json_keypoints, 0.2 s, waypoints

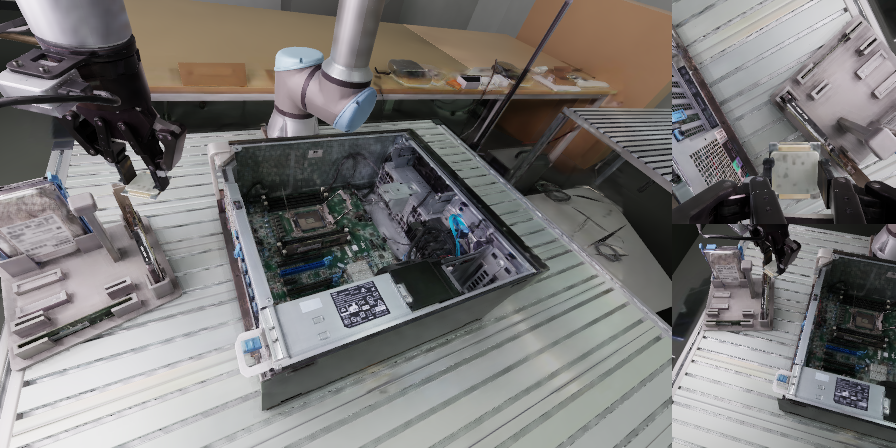R 354 -336 205, 0 1 -100, -47 -88 0, 40. Camera 727 -264 500, -57 38 -73, 39 91 18
{"arm": {"points": [353.6, -336.4, 324.8, 367.8, -309.4, 205.0, 339.4, -362.3, 204.7]}}

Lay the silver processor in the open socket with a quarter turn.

{"arm": {"points": [351.9, -312.1, 326.1, 357.6, -303.1, 206.2, 346.4, -319.9, 206.1]}}
